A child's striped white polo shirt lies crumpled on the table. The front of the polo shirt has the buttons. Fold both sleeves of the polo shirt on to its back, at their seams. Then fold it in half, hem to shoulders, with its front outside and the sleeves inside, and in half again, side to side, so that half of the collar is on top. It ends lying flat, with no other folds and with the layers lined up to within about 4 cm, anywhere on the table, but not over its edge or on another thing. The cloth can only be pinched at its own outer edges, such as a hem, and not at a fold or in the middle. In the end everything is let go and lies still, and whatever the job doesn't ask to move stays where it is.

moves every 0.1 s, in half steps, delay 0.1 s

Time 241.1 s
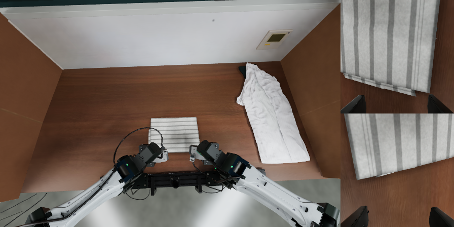C568 R543685275492590542507458591049 L475686271515589542514540410050

R524448515497506507500 L527462520502470483500
R522444517498504509500 L525460521502466481500
R537442516495506505500 L525460521502462481500
R524450515497504505500 L525462519503470485500
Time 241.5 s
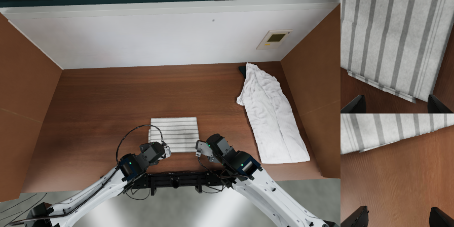C568 R552679277496591541518460590049 L479683273514589544530539413050

R524450515497502507500 L528466522502464483500
R534448515495506507500 L532468524502460481500
R546446520495510507500 L548470532503454479500
R544452523495508507500 L558474540505450476500
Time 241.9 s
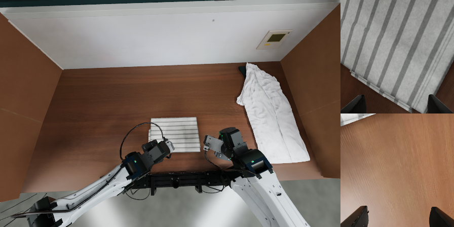C568 R560673279500592539529462588049 L483680275513588546547536419050

R541464519495508505500 L570484548504448474500
R539470518495506505500 L575492551504448474500
R522474514497500505500 L554490537504462481500
R522476516497502505500 L554492537504462481500
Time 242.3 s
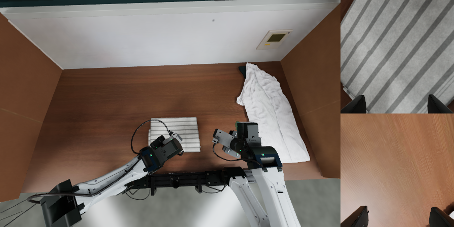C568 R570669282505593536540466585049 L493681281510586549567531433050

R529474518497506507500 L567494544503460479500
R524476515499506506500 L560494540504468483500
R526476517499506504500 L560498538504466483500
R533476519499508504500 L567498542504462481500
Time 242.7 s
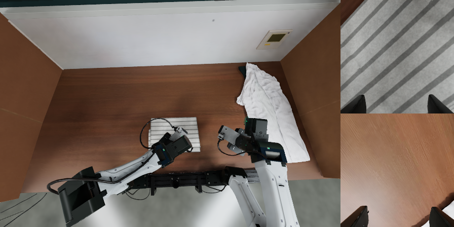C568 R576669283507595532547469583049 L501683286507586551581525447050

R525474519499506504500 L560494538504470483500
R529476518499508504500 L560498540504466483496
R535476521499510506500 L569500544506462480500
R529476518501508506500 L560500538505470485500
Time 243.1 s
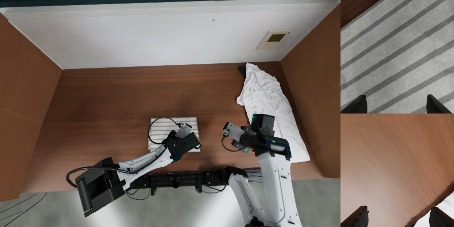C568 R583668284510596527555472579049 L511685291505585553590519461047

R529476520501508504500 L558504538505466485500
R536474523501510504500 L567502544504462483500
R530476522501508504500 L555502537505470485500
R532478522501508504500 L551506534503468487500
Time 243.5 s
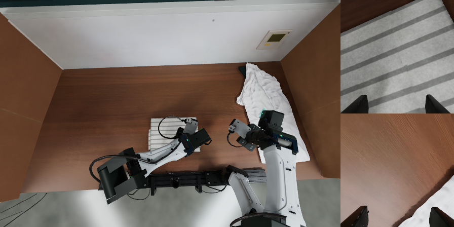C568 R588667286511596524561474575049 L519687296504584554596512474047

R532478522501510504500 L549504534503470487500
R535476521502510502500 L557504536503470487500
R522478517502506502500 L534504525502478491500
R520478516502506502500 L530504522503480493500
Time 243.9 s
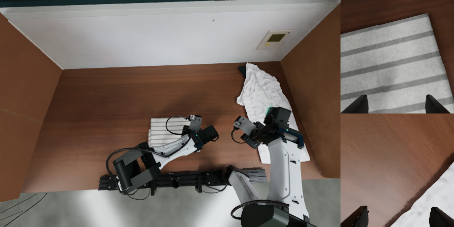C568 R593667287512597521566476571049 L527688300502584554599506488047

R522480517502506502500 L527502520503482495500
R524482515502506502500 L530504522503484495500
R522482514502506502500 L527504519503486495500
R520480514 L522504517503488497500
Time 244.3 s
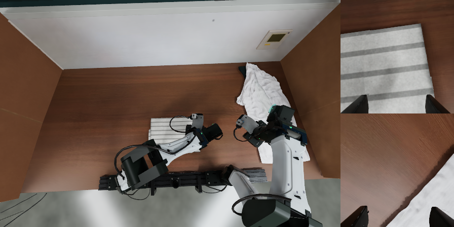C568 R595666288512597520569477569049 L531689302500584555600502497047

R520480514504504499500 L520504518503488497500
R518482514502504500500 L520504516502490500500
R520482514502504500500 L520504516502490500500
R517482513 L518502514502492500500
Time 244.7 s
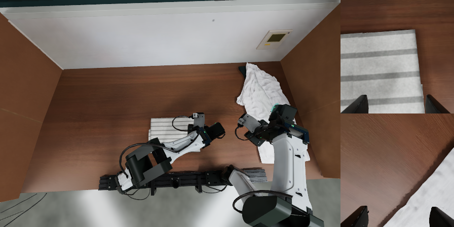C568 R597666288512597519570478568049 L533690303500584555600499502047

R513482511 L511502512502494502500
R510482510 L506502509
R510482510 L506502509
R510482510 L506502509
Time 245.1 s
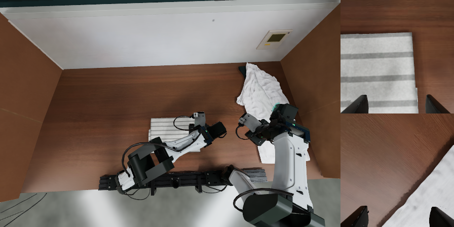C568 R597666289512597519571478567049 L534690304499584555600498505047

R509482510 L506502509
R506488507 L503500505
R502496502
hold
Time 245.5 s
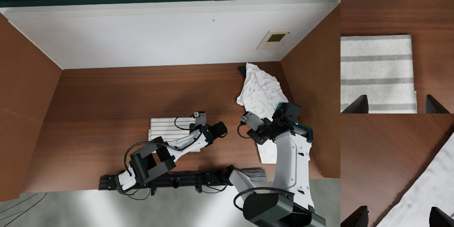C568 R599664290513597521571476566049 L535690305498583555600499506047

hold
hold
hold
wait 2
L503518514
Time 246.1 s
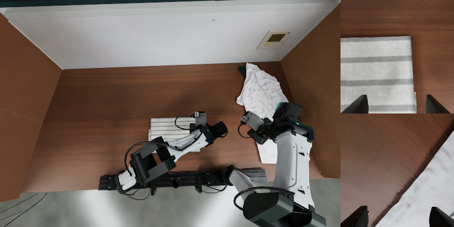C568 R599664290513597521571476566049 L535690305497583556600500506047

L508532525
L507542531
L503528522
L499518525500502498500
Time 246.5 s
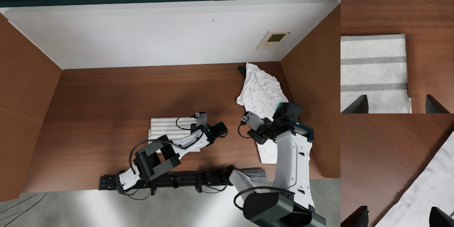C568 R599664290513597521571476566049 L537695306497583555600501505047

L502512528
L500518529
L498522525
L499518523
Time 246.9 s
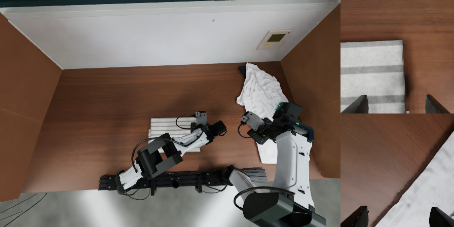C568 R599664290513597521571476566049 L537698308498583556600500504047

L501514522
L503514522
L501514522
L498510517
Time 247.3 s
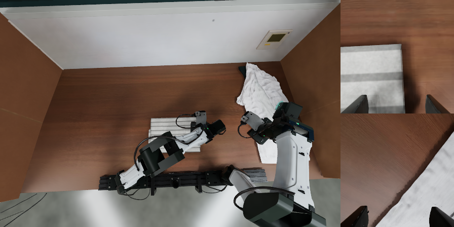C568 R599664290513597521571476566049 L538700310498582556600500504047

L495510513
L496510509
L496510509
L496508509
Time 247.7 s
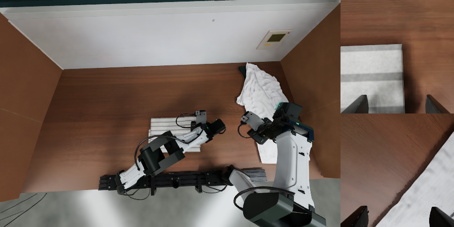C568 R599664290513597521571476566049 L538700311498582557600500504047

L496508511
L495508507
L497508503
L498508498
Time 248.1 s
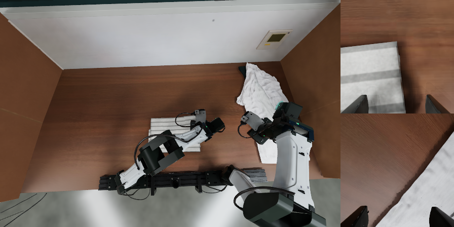C568 R599664290513597521571476566049 L538700313498582557600499504047

L499508496
L499506496
L497506497
L497506497
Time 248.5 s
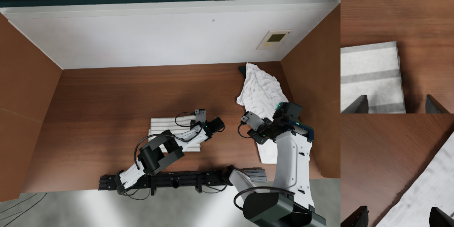C568 R599664290513597521571476566049 L538700313499583556600499504047

L497506497
L497506497
L498506498
L498504498
L498504498
L498504498
L498504498
L498504498
L498504498
L498504498
L498504498500502502460
L498504498500502502460
L497506497498502500476
L497504497498502500489
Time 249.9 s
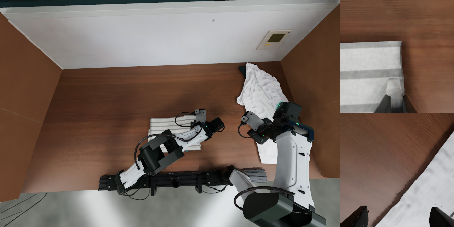C568 R599664290513597521571476566049 L538701313499583556600499504012

L497502497498502502489
L495502497500500502489
L497502497
L495502497
L497502497
L497502497
L497502497
L497502497
L497502497
L497502497
L493474495486502493490
L489446496472504484490
L489418496462506476490
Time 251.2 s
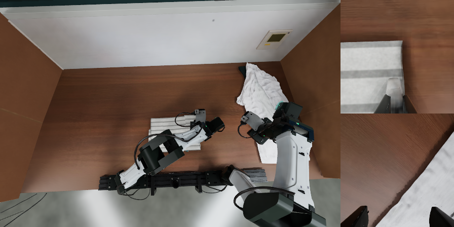C568 R599664290513597521571476566049 L537700313499584554600499504012

L502394500460506466490
L516372500464508457490
L523354501471510451490
L515344505477512446490
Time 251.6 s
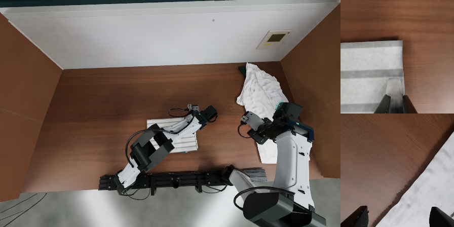C568 R599664290513597521571476566049 L530695311506597525599492507012

L505342505481512443490
L493350497483514442490
L484358491485516444490
L473372481486518446490
